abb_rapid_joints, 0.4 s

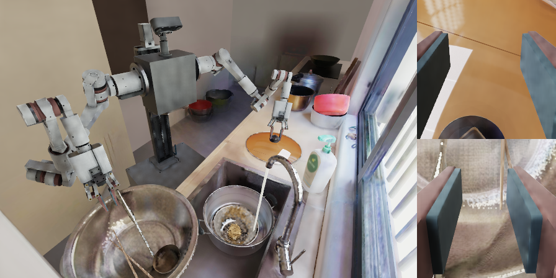R joints 155 -47 -93 -93 49 141 7, 475 -536 195, 24 1 -97, 0 -100 -1, 25. L joints -128 -65 117 -113 -58 104 6, 550 285 110, 19 -40 -90, -83 -56 7, 39. Camera 979 -579 713, -61 55 -56, 67 74 0
T_ROB_R: MoveAbsJ [155.4,-47.1,-93.2,-92.6,48.7,140.9,7.2], vmax, fine, tool0;
T_ROB_R: g_MoveTo 24.6;
T_ROB_L: MoveAbsJ [-127.7,-64.6,117.3,-113.3,-57.6,104.4,5.6], vmax, fine, tool0;
T_ROB_L: g_MoveTo 38.6;

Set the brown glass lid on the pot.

T_ROB_R: g_MoveTo 24.8;
T_ROB_L: MoveAbsJ [-124.1,-58.1,110.5,-119.4,-61.2,107.5,12.0], vmax, fine, tool0;
T_ROB_L: g_MoveTo 39.7;
